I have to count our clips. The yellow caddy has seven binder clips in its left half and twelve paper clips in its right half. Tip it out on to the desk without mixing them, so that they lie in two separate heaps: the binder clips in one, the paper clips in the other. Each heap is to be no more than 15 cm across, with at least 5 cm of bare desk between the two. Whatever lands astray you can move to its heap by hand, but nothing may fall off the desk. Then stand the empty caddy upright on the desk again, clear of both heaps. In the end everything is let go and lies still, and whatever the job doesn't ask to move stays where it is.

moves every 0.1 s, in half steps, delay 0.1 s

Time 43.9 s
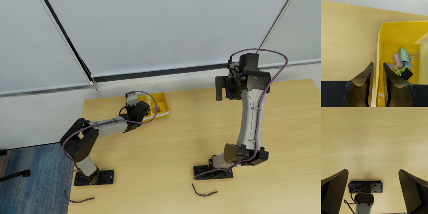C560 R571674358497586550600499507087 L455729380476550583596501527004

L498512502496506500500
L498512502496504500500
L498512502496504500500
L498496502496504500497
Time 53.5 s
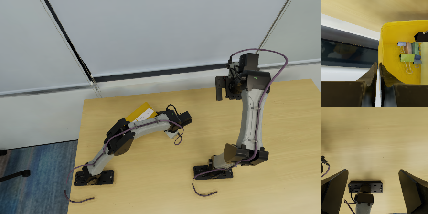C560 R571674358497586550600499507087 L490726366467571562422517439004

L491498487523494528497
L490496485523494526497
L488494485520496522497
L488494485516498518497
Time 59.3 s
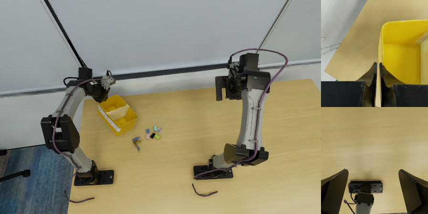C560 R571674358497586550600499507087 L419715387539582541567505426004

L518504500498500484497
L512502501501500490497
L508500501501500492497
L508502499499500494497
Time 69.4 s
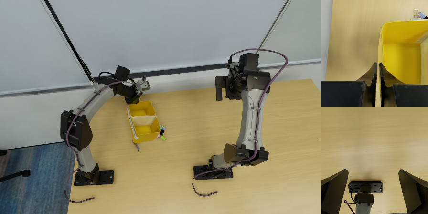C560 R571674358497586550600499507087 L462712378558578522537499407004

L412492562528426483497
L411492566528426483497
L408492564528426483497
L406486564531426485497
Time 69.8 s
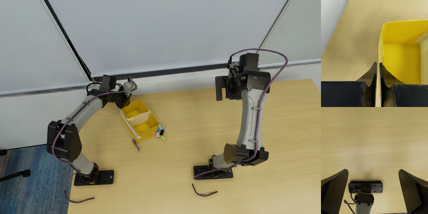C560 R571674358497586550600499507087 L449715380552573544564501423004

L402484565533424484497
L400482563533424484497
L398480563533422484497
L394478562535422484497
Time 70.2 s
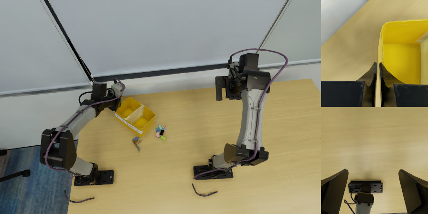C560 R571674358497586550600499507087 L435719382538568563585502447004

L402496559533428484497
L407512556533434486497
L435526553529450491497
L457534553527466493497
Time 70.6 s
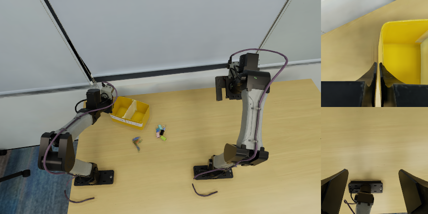C560 R571674358497586550600499507087 L424726383522563575596500472004

L474524553524476495497
L475522545520480498497
L475518531512482499497
L474516523506482499497
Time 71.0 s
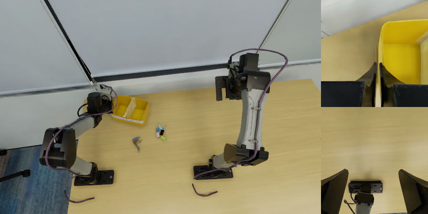C560 R571674358497586550600499507087 L423728387521555581597501475004

L474516519504484500497
L474516517502484500497
L474516517502484500497
L474514517502484500497
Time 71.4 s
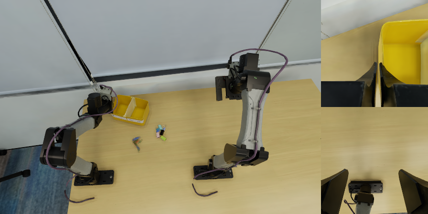C560 R571674358497586550600499507087 L423728388521554581597500475004

L474514517502484500497
L474514517502484500497
L474514517502484500497
L474514517502484500497
L477514513500486502497
L483512506498488502497
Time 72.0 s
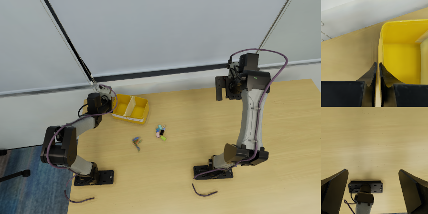C560 R571674358497586550600499507087 L422729390519552583598500478004

L488512501496492502497
L490512497496494502497
L492512497496496502497
L492512497496496502497
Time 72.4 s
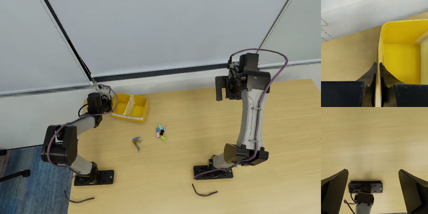C560 R571674358497586550600499507087 L421729390517552584598500480004

L494512497
L494512497
L493512495
L493512495
L493512495
L493512495
L493512495
L495512494
L495510494
L495510494
L497510494494500501527
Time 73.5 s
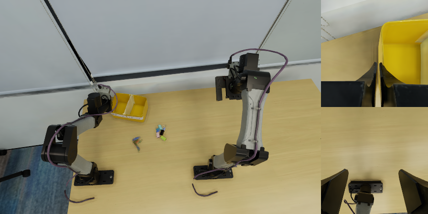C560 R571674358497586550600499507087 L421729390516552584598500481004

L497510494494500501527
L497508494496500502521
hold
hold
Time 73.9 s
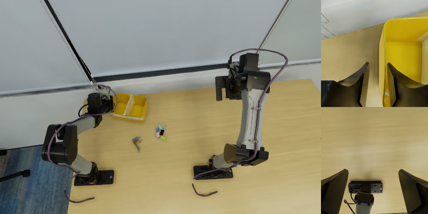C560 R571674358497586550600499507087 L420730390515553583598500482030

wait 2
L501472492500502502505
L500444486500502502505
L496406482
L493370489
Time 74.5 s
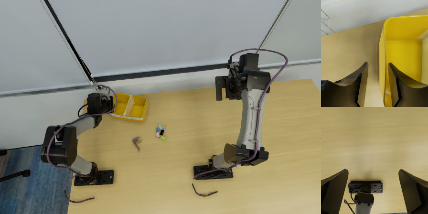C560 R571674358497586550600499507087 L420729387514557581598500483034

L478352480508502499500
L464358462508504501500
L464396446502506502500
L476424444500510500500
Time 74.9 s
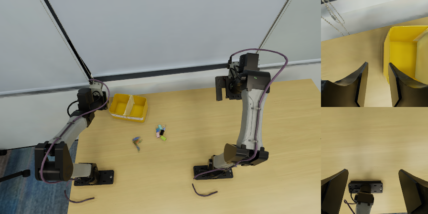C560 R571674358497586550600499507087 L413710382510554583599501487034

L496450466500512500500
L506460483504512500500
L514460499508512499500
L513454505510510499500
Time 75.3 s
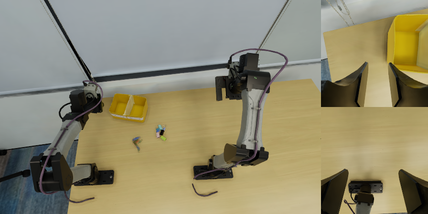C560 R571674358497586550600499507087 L411710377511558581599500486034

L511452507512510501500
L511450509514510500500
L509450511514510500500
L509448511514510500500
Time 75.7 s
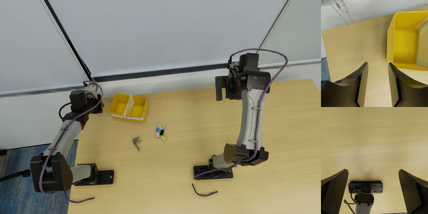C560 R571674358497586550600499507087 L411710377512559580599500486034

L509448511514508500500
L509448511514508500500
L509448511514508499500
L509448513516508498500
L509446513516508500500
L509446513516508500500
L509446513516508500500
L509446513516508500500
L509448513516508500500
L507450513514508499500
L507462509510506499500
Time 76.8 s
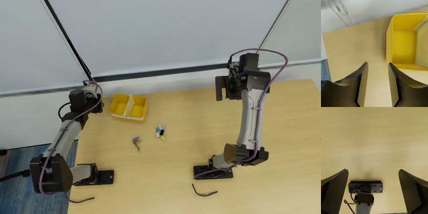C560 R571674358497586550600499507087 L412707377513556582599500484034

L505476506506504499500
L502482504506504499500
L502482504
L502482504
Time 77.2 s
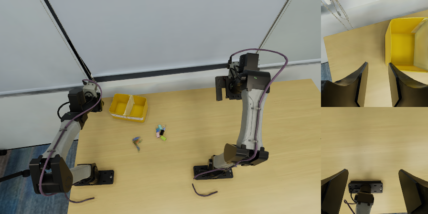C560 R571674358497586550600499507087 L412706378514556582599500483034

L502482504
L502482504
L502482504
L502484504
L502482504
L502484504
L500486504
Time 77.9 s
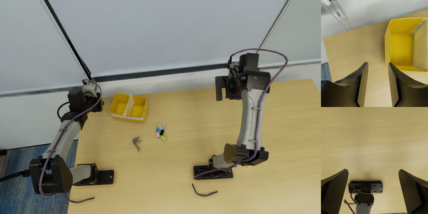C560 R571674358497586550600499507087 L412706378515555582598500482034

L500486504
L500486504
L500486504
L500486504
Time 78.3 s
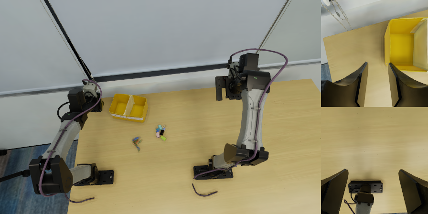C560 R571674358497586550600499507087 L412706378515555582598500482034

L500486504
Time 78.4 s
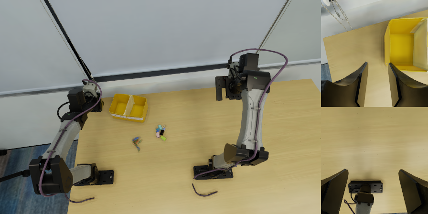C560 R571674358497586550600499507087 L412706378515555582598500482034

done
